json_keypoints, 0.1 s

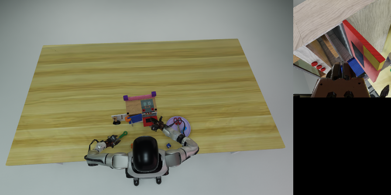R 312 -45 144, 67 69 -25, -52 20 -83, 0. L 202 210 45, 48 -63 -61, 81 58 3, 36. Camera -110 -7 1299, 46 -1 -89, -4 -100 -1
{"right": {"points": [231.5, -128.7, 173.8, 317.5, -47.4, 152.0, 307.2, -43.4, 135.4]}, "left": {"points": [144.5, 285.6, 118.8, 224.5, 226.5, 46.0, 179.0, 193.9, 44.1]}}

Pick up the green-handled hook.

{"right": {"points": [224.9, -128.3, 174.4, 310.5, -46.2, 153.2, 300.3, -42.4, 136.5]}, "left": {"points": [148.8, 296.2, 115.1, 226.2, 239.6, 37.7, 182.0, 206.0, 38.1]}}
